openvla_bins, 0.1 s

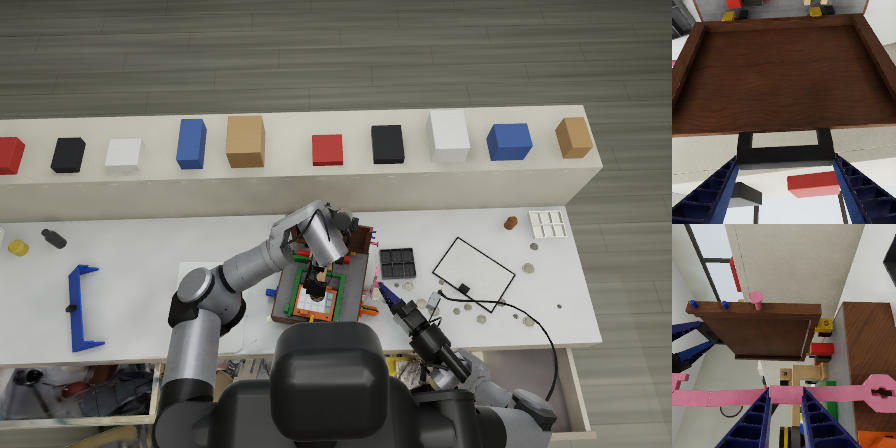R 124 171 1269, -56 -77 30, 0 37 93, 24. L -13 -21 1184, 6 -8 99, -98 -18 4, 76. Camera 1341, 1 -42 -91

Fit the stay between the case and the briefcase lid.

128 128 128 128 128 128 0 126 128 128 128 128 128 86
